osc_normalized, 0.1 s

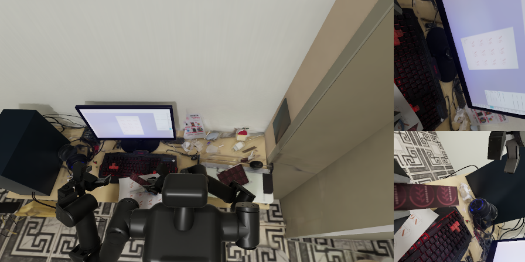R 220 221 193, 10 89 -44, 90 -27 -35, 36. L 255 435 279, 76 -29 -58, -37 -93 -2, 107. Camera -103 -48 1281, 52 2 -85, 4 -100 0

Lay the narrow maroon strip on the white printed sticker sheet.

[-0.078, 0.045, -0.063, -0.065, -0.063, 0.115, 0.53, 0.000, 0.000, 0.000, 0.000, 0.000, 0.000, -1.00]
